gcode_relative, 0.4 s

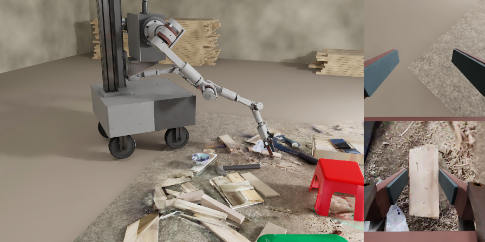R 699 -538 43, 28 -36 -89, -78 -62 0, 51. L 644 395 237, 75 1 -67, 0 -100 -2, 78. Base. Camera -609 -2113 972, 37 86 -34, 92 -40 0

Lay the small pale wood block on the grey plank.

T1 G91 G1 X3.3 Y0.3 Z22.3 A0.0 B-0.3 C0.0 S34.2
T2 G91 G1 X0.2 Y-0.1 Z-0.3
